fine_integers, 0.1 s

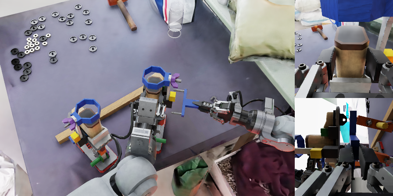R 524 -311 181, 69 72 0, 0 0 -100, 11. L 563 -177 283, 81 -55 -19, -56 -83 -1, 42. Camera 107 52 1030, 50 -23 -84, -42 -91 0
52414,-31133,18116,-14879,5959,-5991,1100,56346,-17654,28265,20791,-6477,17211,4198

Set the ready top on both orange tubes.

52417,-31125,18118,-14888,5961,-5985,0,56470,-18104,28160,20695,-6475,17266,2850
